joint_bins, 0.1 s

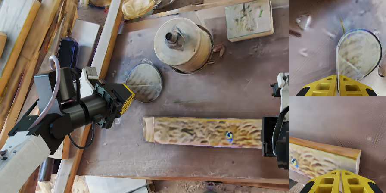R joints 7 98 53 -38 -24 8, 290 -122 35, 7 43 -90, 3 -90 -43, 0. L joints 5 100 52 -22 22 -48, 359 203 27, 35 -33 -88, 67 -56 48, 1. Camera 295 -201 713, 8 47 -88, 4 -88 -46

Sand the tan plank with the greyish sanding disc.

128 128 128 128 128 128 0 128 128 128 128 128 128 1
